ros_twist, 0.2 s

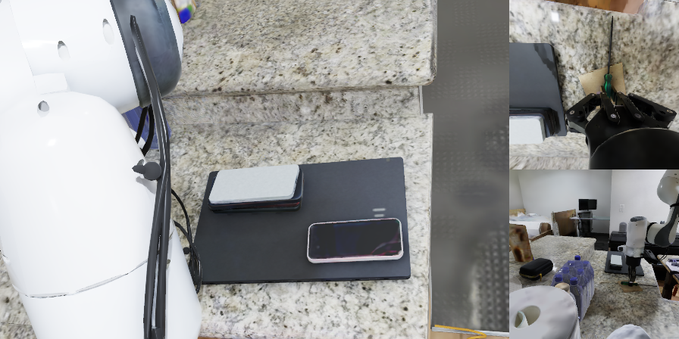R 483 263 25, 0 1 -100, 6 100 1, 18. Camera -144 -184 789, 69 21 -69, 6 -97 -24

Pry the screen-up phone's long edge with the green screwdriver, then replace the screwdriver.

twist: {linear: {x: -0.001, y: 0.001, z: -0.002}, angular: {x: 0.00, y: 0.01, z: 0.00}}
gripper: {position: 0.000}
